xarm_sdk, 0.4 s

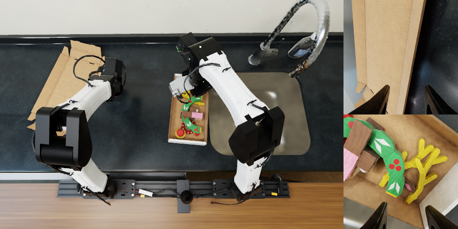R 367 -84 123, 0 -4 -100, 89 46 -2, 39. L 394 332 53, 23 68 -69, -16 -68 -72, 38. Camera 90 1 780, 26 1 -96, 0 -100 -1
right.set_servo_cartesian([366.7, -84.3, 122.9, -179.1, 2.3, 117.3])
right.set_gripper_position(345)
left.set_servo_cartesian([394.4, 332.4, 53.4, -134.0, -2.8, -16.0])
left.set_gripper_position(339)

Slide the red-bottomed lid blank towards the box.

right.set_gripper_position(342)
left.set_servo_cartesian([390.0, 344.4, 31.2, -135.0, 0.3, -16.4])
left.set_gripper_position(331)
